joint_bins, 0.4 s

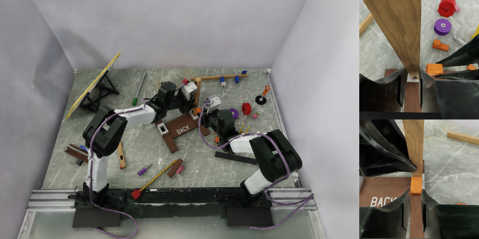R joints 24 90 27 48 -6 0, 370 -126 104, 84 47 -25, 49 -87 -1, 18. L joints -39 118 76 20 22 8, 412 -93 125, 45 -83 -33, -87 -48 1, 20. Camera -180 -11 963, 51 -2 -86, -1 -100 1

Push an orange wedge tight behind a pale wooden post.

128 140 124 145 128 128 0 128 128 128 128 128 128 0
